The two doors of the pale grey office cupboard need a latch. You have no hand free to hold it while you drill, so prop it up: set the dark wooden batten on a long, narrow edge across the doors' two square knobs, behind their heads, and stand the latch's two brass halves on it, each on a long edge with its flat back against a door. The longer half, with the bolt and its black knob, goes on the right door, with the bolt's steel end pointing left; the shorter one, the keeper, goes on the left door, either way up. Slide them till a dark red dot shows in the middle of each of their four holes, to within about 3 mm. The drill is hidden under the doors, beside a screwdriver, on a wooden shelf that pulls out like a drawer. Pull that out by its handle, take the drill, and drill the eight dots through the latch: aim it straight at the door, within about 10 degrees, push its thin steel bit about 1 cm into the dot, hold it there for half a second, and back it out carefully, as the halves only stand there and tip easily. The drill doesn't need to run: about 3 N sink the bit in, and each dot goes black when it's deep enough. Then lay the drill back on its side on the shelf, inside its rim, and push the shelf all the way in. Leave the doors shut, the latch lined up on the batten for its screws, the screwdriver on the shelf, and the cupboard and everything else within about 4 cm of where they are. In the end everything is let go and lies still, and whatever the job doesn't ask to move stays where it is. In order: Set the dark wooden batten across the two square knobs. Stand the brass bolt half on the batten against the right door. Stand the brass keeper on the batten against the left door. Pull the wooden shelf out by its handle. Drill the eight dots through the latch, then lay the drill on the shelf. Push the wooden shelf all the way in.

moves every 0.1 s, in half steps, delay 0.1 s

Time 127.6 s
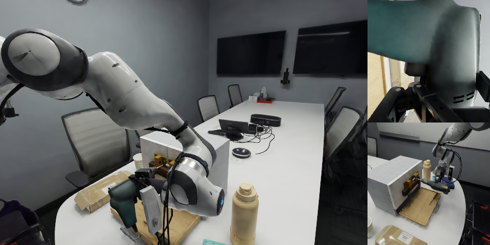C518 R448606393416519550486402515067e432502348

R534508528497494503490
R532510529497494505490e520542497
R530512529497496505490e522544496
R527512524498498507490
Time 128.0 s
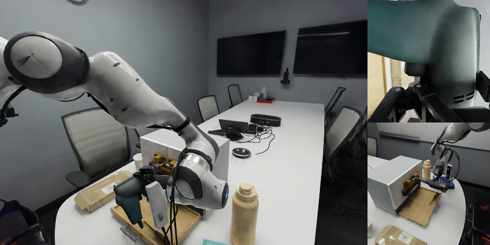C518 R451605396415521549484402514067e433503348

R525514516497498505490
R521514511
R520514511
R518512512
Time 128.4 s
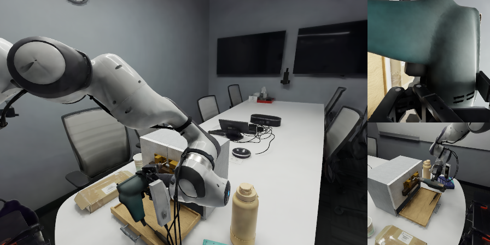C518 R453606398415521549485402515067e434505348

R518510512
R515510511
R515510509500498506490
R512510507500498506490
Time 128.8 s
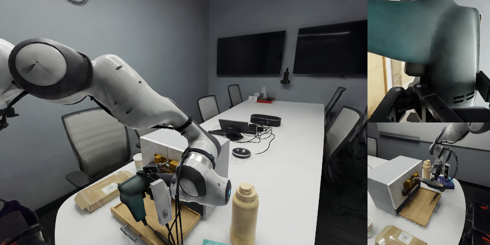C518 R454606398415521548484402515067e434505348

R512510507500498506490
R512510507
R512506507
R510502506
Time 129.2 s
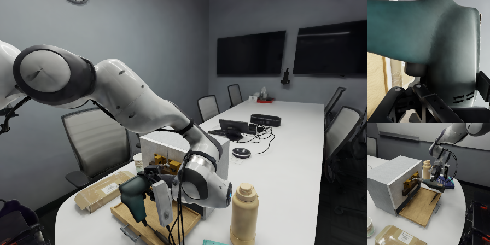C518 R454607398414519548487402515067e435508348

R505496505
R503494503
R501494502
R499496502
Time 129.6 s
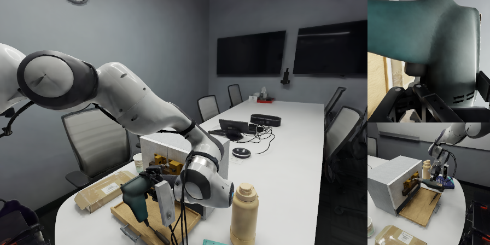C518 R456607399414519547487402515067e436510348

hold
hold
hold
hold
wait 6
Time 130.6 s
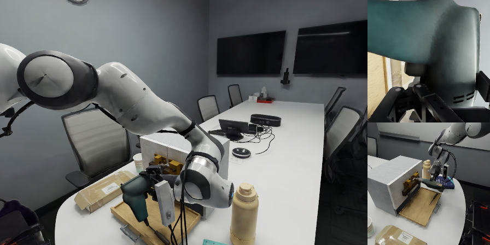C518 R456607399414518548487402515067e436510348

hold
hold
hold
hold
hold
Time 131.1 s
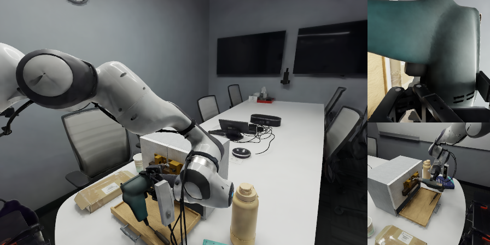C518 R455607399414518548487402514067e436509348

hold
R500504500
R500504500
R500506500
R500508500
R500508500
R499508498
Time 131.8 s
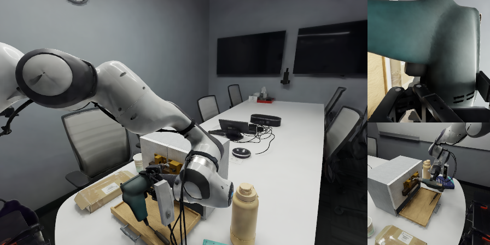C518 R455607399414518548487402515067e436509348

R501506498
R501506498
R501506498
R501506498
R501506498
R501504498
R501504498
R501504498
R501504498
R501504498
R501504498
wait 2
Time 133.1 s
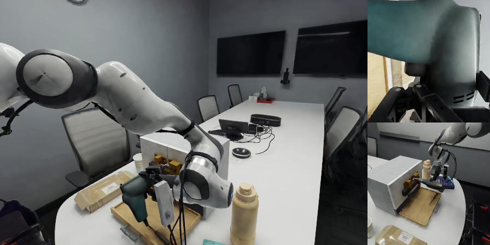C518 R455608399414519548487402515067e436509348

hold
hold
hold
hold
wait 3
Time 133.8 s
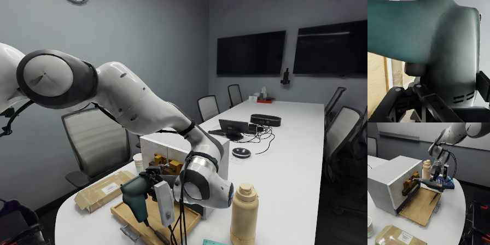C518 R456608399414519548486402515067e436510348

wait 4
R501498502
R502496506498500501490
R504496509
R507498511
R508498514
R508498516
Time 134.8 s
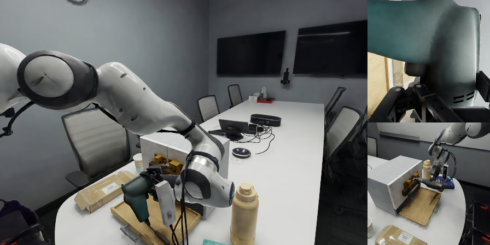C518 R456608399414520548486402514067e436510348

R509498518
R509498520
R509498520
R509498520
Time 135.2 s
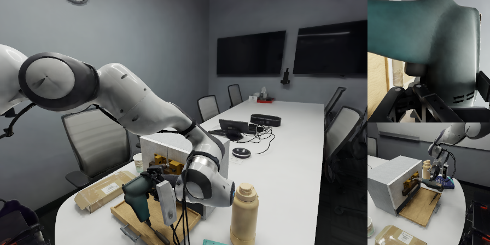C518 R457608400414519547486402514067e436511348

R509498518
R507498519
R506498517
R504498515
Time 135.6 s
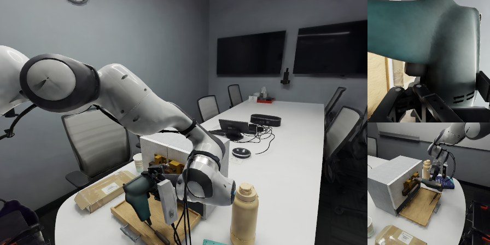C518 R457608400414520547486402515067e436511348

R503500512
R502500508
R502500506
hold
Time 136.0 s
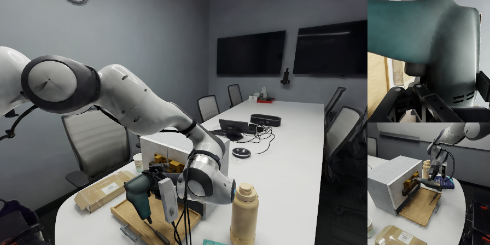C518 R458608402414519547487402516067e436512348

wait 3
R497498497
R494498491
R491498490
R488496487
R488496487
R488496487
R488496487
R488496487
R490496486
R490494486
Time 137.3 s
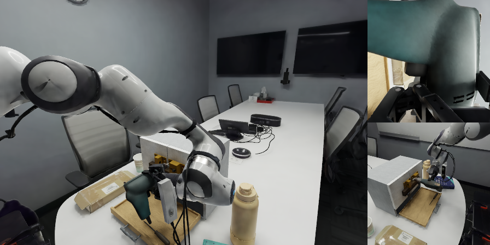C518 R457608402414519548487402516067e436512348

R490494484
R487496481
R484498477
R482500472
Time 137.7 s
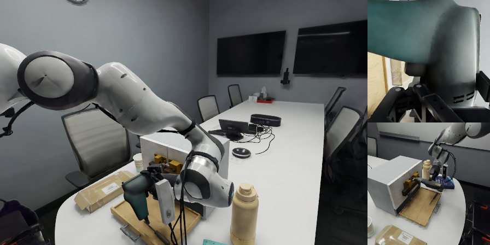C518 R456607401415518549488402515067e436510348

R473502461
R465502451
R459504445497496497490
R456506441497496497490
